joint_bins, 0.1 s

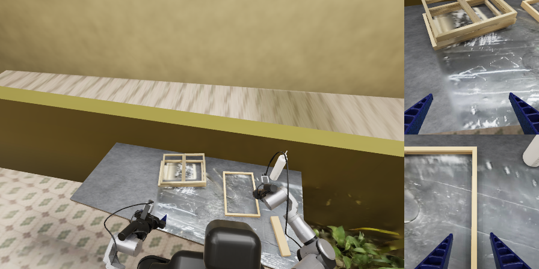R joints -47 -56 29 -96 -49 71 -57, 539 -272 112, 59 6 -81, 9 -100 -1, 51. L joints 25 36 26 -143 55 58 96, 345 313 154, 80 -22 -56, -28 -96 -1, 103. Camera -114 60 1245, 70 4 -71, 9 -100 3

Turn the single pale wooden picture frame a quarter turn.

124 130 129 133 127 131 127 125 128 128 128 128 128 128 128 255
